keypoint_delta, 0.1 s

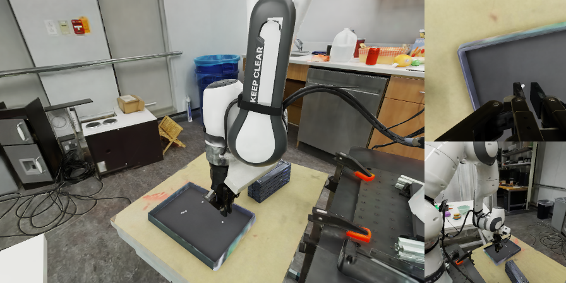R 18 450 446, 1 100 -2, -76 -1 -65, 15. Camera 398, -2 47 88, 100 4 0

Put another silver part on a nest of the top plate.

R491531504501499505493499501
